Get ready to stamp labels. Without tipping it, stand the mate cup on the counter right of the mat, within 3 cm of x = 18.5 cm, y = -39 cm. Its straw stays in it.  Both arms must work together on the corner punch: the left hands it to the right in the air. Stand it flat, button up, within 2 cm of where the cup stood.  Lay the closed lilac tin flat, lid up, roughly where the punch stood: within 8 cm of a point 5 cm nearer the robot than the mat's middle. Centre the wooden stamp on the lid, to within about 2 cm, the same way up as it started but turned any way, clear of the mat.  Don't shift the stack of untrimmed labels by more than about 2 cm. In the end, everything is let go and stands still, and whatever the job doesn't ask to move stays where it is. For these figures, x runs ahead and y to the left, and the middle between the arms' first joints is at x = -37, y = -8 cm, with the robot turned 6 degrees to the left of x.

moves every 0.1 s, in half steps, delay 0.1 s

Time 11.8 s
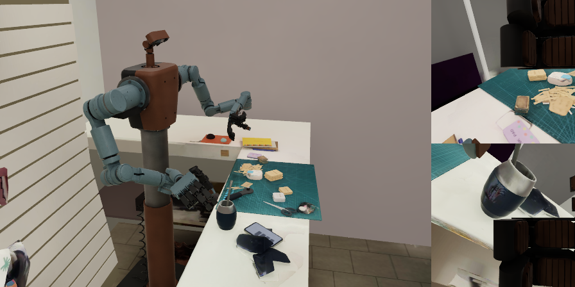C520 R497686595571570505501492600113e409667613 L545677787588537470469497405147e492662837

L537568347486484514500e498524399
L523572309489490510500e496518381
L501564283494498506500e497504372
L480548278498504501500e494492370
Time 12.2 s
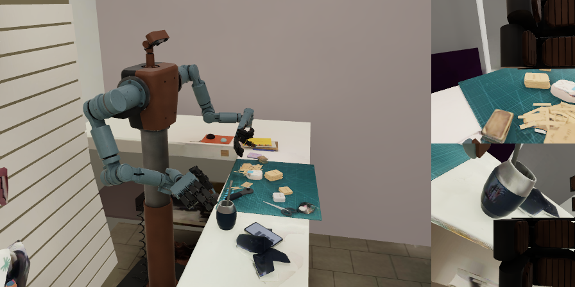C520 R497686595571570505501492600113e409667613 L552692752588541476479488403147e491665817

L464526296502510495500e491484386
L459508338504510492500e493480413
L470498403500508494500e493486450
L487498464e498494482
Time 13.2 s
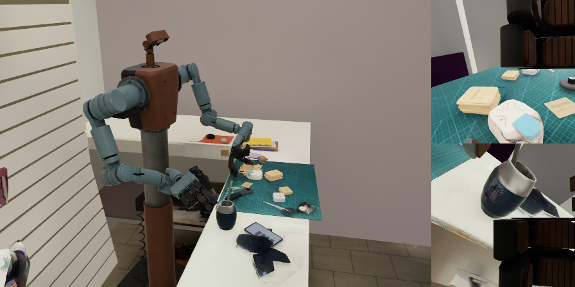C520 R497686595571570505501492600113e409667613 L545698711588537471472490404137e490662793

L513516493501500502481
L513516493501500502482
L513514495500498500484
L513514495500498500487
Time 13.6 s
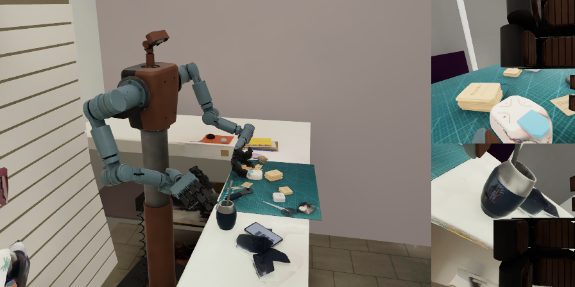C520 R497686595571570505501492600113e409667613 L548701710588537471473490404099e492660792

L508508497
L506508498
L509510497
L509510497
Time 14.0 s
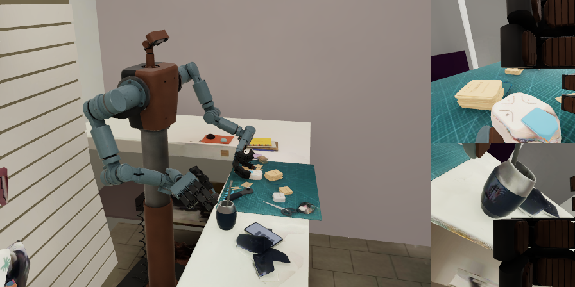C520 R497686595571570505501492600113e409667613 L550704709588537472473490404089e495658791

L508508497
L506506498
L502502499500500500460
L500500500500500500460
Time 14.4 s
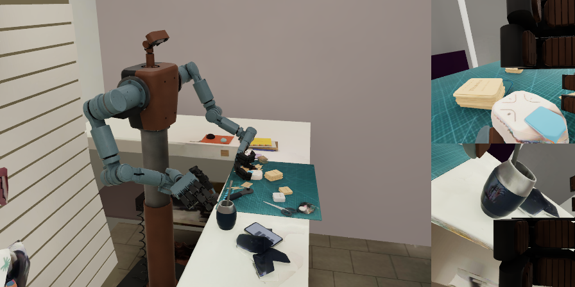C520 R497686595571570505501492600113e409667613 L551705709588537472473490404074e497656790

L500500500500500500492
hold
hold
hold
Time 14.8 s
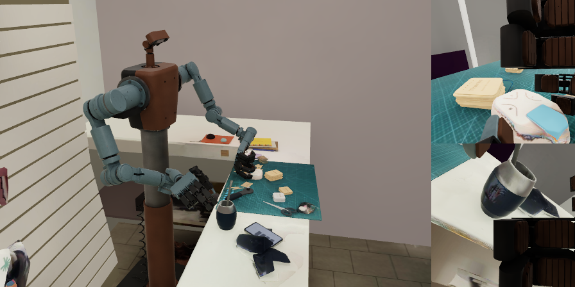C520 R497686595571570505501492600113e409667613 L551705709588538472474490404048e497656790

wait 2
L496490501
L492478503
L492474501
L492476501
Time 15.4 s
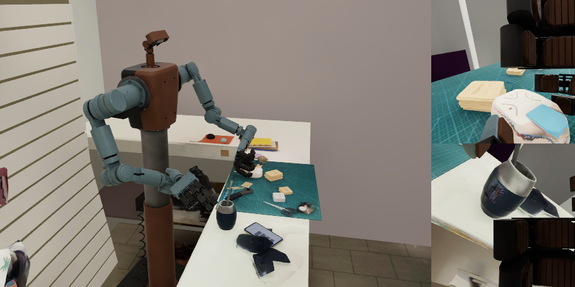C520 R497686595571570505501492600113e409667613 L551702709588538473474491404048e495658791

L494486500
hold
hold
hold
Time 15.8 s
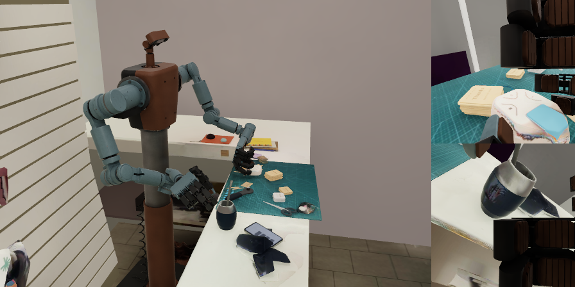C520 R497686595571570505501492600113e409667613 L550700709589537472474491404048e494659791

L492478490499510490500e504496501
L462422471496538465500e517490505
L420376460494570441500e529480509
L386374471493584432500e534476511
L378406492496578442500e530478513
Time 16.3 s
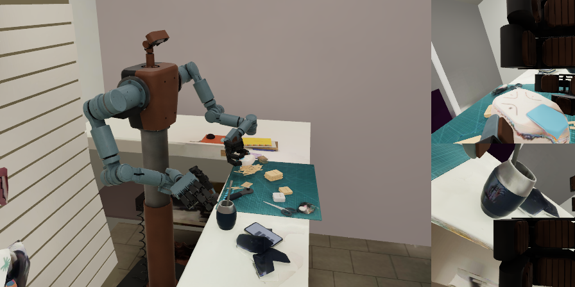C520 R497686595571570505501492600113e409667613 L536681703578508438438501422048e497657792

L415452505499550462500e520486508
L470484504502518487500e508494504
hold
hold
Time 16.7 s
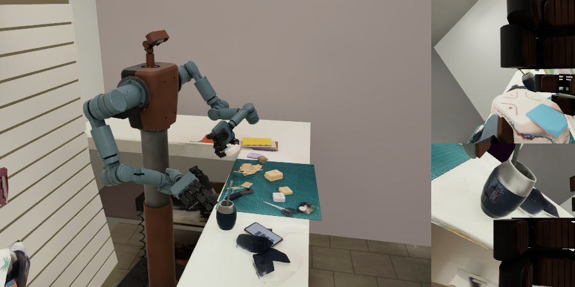C520 R497686595571570505501492600113e409667613 L521671703555492417419517444048e501654794

hold
hold
R510492505499496496500e504498501
R538468523494486489500e513496495
R571436549489470481500e524490491
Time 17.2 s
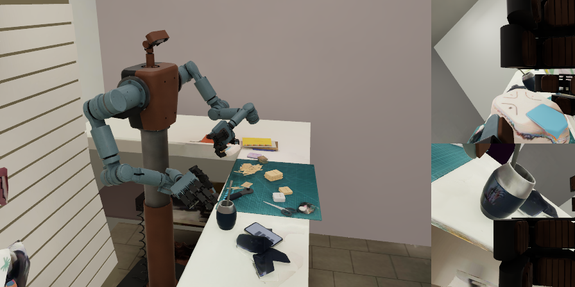C520 R499684596573568506498493600113e410666613 L521671703555492417419517444048e501654794

R596406578484456474500e533484484
R602384608477444470500e542478481
R596370640470436468500e549472476
R581370667462430471500e553466475
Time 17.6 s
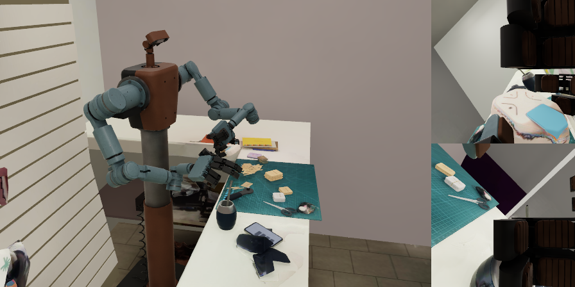C520 R520662617579555526462511592113e417662610 L521671703555492417419517444048e501654794

R554386687455426476500e554460472
R525414695448428478500e555454474
R501448688443432482500e553450477
R483486672437438489500e549448476
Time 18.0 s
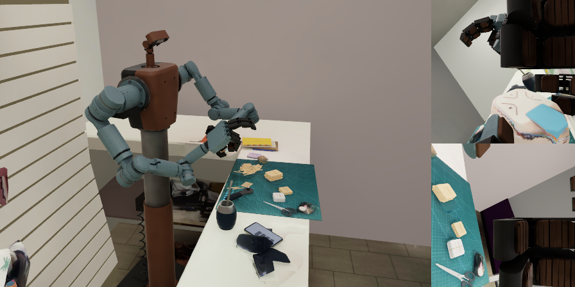C520 R529640659567556549426548546114e429653604 L521671703555492417419517444048e501654794

R474524641434448494500e543446476
R474550607435456496500e539448480
R479564571438466499500e534450482
R486568539444478499500e526456484
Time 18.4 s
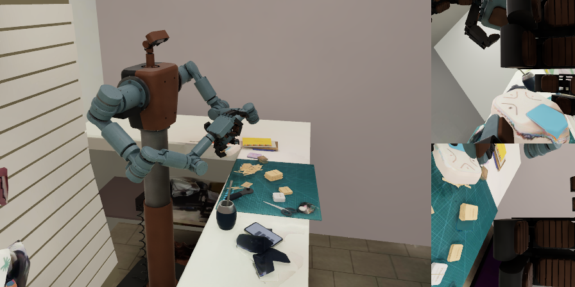C520 R524647689551577539420559487114e438643600 L521671703555492417419517444048e501654794

R493560515453484498500e519464489
R499546503466490499500e514472491
R501524497482496498500e509484495
R499508498494498500500e503494497
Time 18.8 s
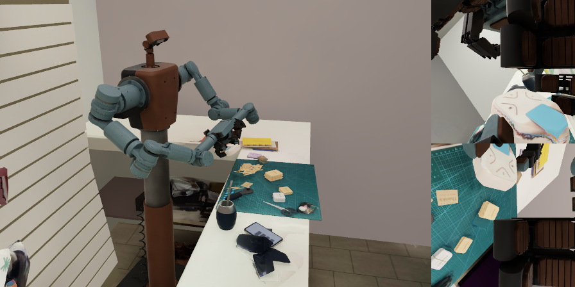C520 R522659692548586519424551461114e442635598 L521671703555492417419517444048e501654794

hold
hold
hold
hold
R504512501500500500490
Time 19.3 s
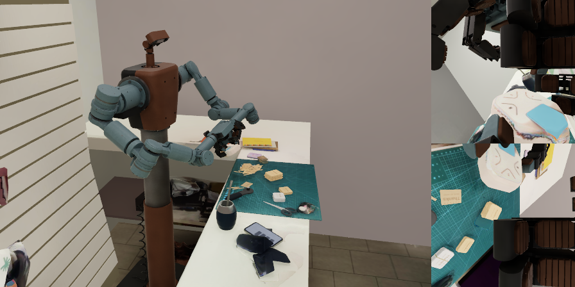C520 R522660692548586517424550459114e442635598 L521671703555492417419518444048e501654794

R507524502498502501490
R504514501
R503516501500500500491
R505524502500500500490e495520515
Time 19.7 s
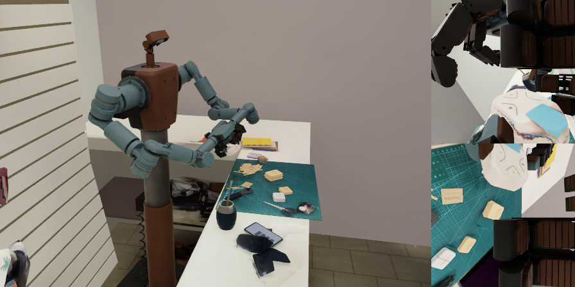C520 R523663692548586516423550460100e443636599 L521671703555492417419518444048e501654794

R503516501e493518509
R504514501
R507524502
R503516501
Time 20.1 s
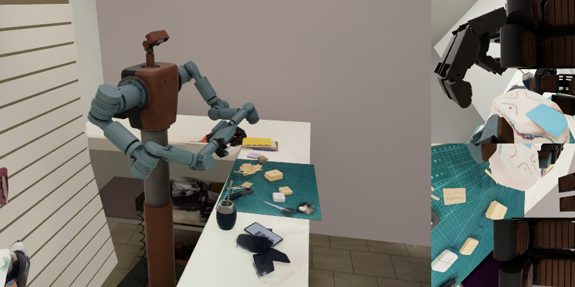C520 R525668692548587516423550460093e442639601 L521671703555492417419518444048e501654794

R501508502
R503510501499500503500
R503506501498500501460
R500502500500500500460e494510502
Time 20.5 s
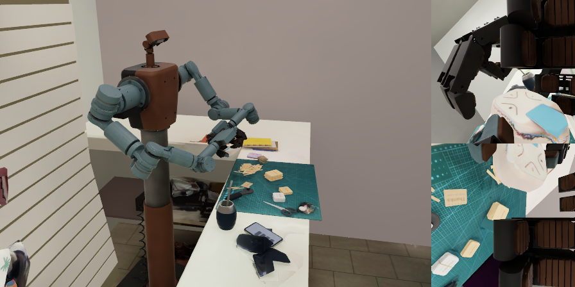C520 R525670693547587516423549460077e442640603 L521671703555492417419518444048e501654794

R500502500500500500492e494510500
R500500500500500500494
hold
hold
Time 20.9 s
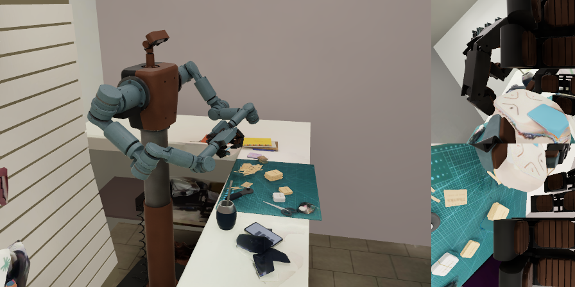C520 R525670693547587516423549459050e442641603 L521672703555493417419518444047e501654794

hold
hold
L500502500500500500533
L500500500500500500533
L500500500500500500511
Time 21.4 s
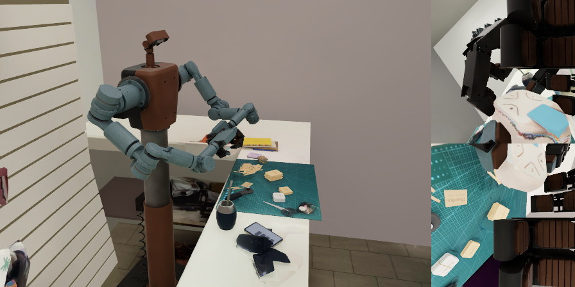C520 R525670693547587516423549459049e442641603 L521671703555492417419518445068e501654794

hold
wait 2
R504494494 L498504505
R509490488 L494506508
R508492487 L494506508
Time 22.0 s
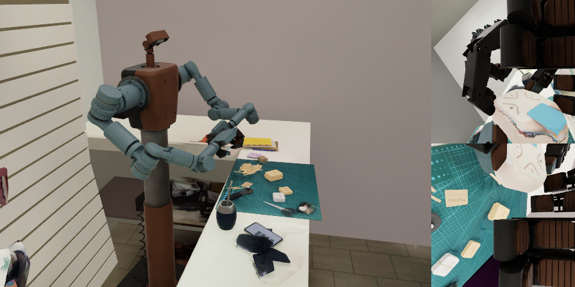C520 R525670692547587516423549459049e442640603 L521672704555492417419518445073e501654794

R509492488 L496504508
R509492488 L496506508
R507494489 L496506506
R506494492 L496504506
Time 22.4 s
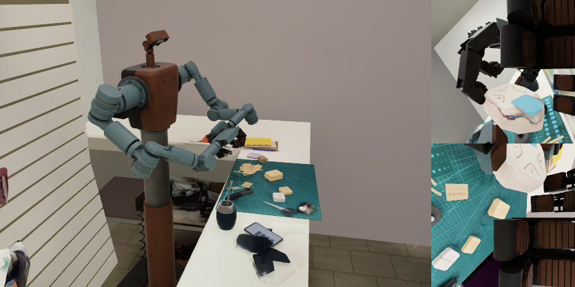C520 R527668690546587515422548459049e442639602 L520673705555492417419518445073e500655796

R507486489e493502492 L494494508500500500518
R505480485e491500486 L492484513500500500518
R503486490 L494490508499500498508
R503486490 L496492508499500498506
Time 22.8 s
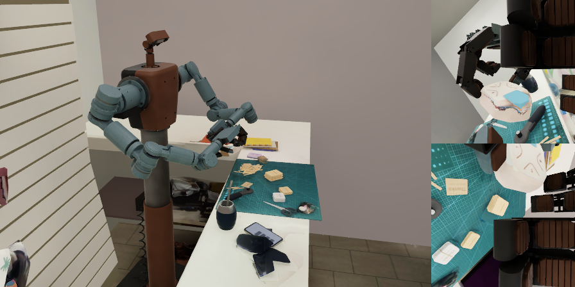C520 R528665687547587515423549459049e442638600 L519671707555492417419517445089e499656797

R504480486 L492484513500500500506
R503486490 L494490508
L499498503
hold
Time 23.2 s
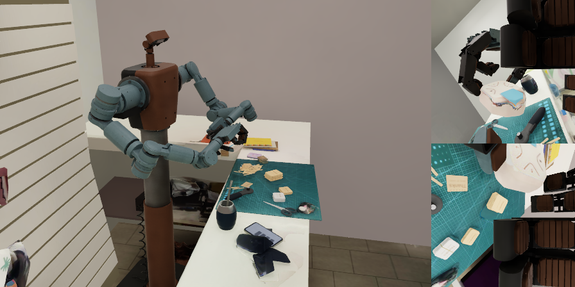C520 R528663685547587515423549459049e441637598 L517669709555492417419518444094e499657799

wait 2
R501496504504502499500e497506503
R506482506514508497500e493518511
R513466506526516495500e488534521
R522456496538524493500e482548532
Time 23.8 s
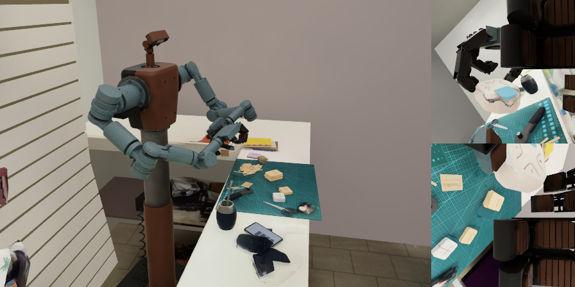C520 R530660686549585519422553467049e440640600 L518669709555492417419518444094e499657799

R529458475547534496500e473558544
R537472442549548500500e464564549
R537502408549560506500e456564556
R526544376548568517500e450564562
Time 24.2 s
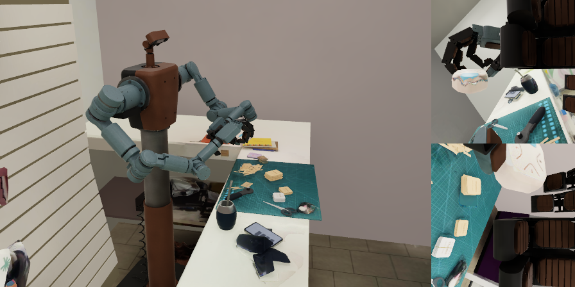C520 R537651675561574528421560513049e434652609 L518669709555492417419518444094e499657799

R506590356544574527500e444558562
R477632351538578535500e441550566
R445662363530574542500e442542563
R417668385523564547500e444532556
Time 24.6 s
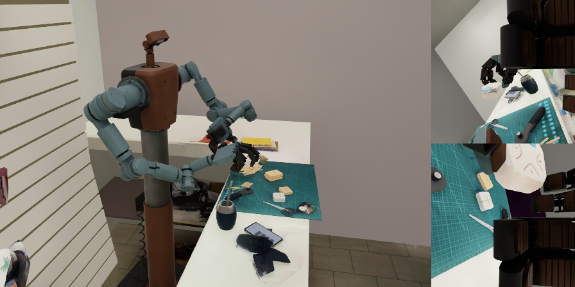C520 R537673643558580515437532571048e422663622 L518669709555492417419518444094e499657799

R406652415518552545500e450524545
R415620445515538535500e464514536
R446570473507520521500e478508521
R480524492503506508500e492502507
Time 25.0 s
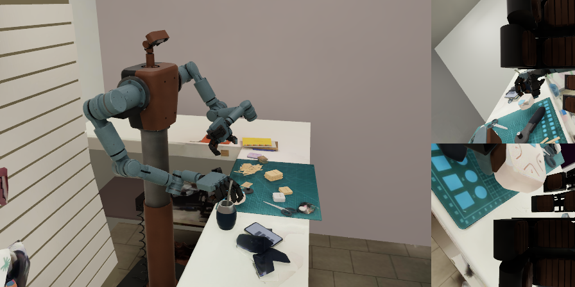C520 R519703625535593508461506592049e413668631 L518669709555492417419518444094e499657799

R496504499
hold
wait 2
R501510502
R499518503
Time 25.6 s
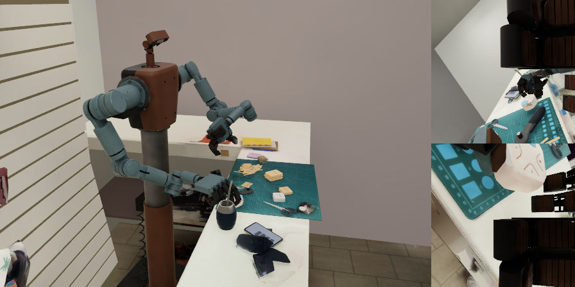C520 R517705625534594508463505593049e412669632 L518669709555492417419518444094e499657799

R498520501
R499520503
R501510502
R500506500
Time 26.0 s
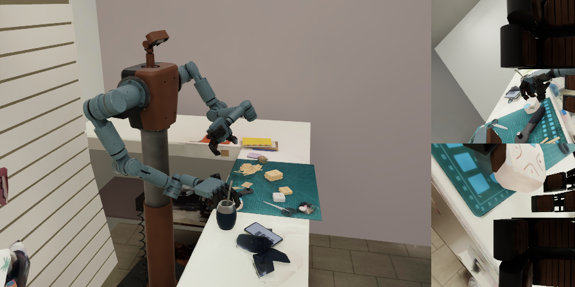C520 R517709625534594509463505593049e413668634 L518669709555492417419518444094e499657799

R500508500
R500504500497500499540
R500500500497500499540
R500502500500500500516
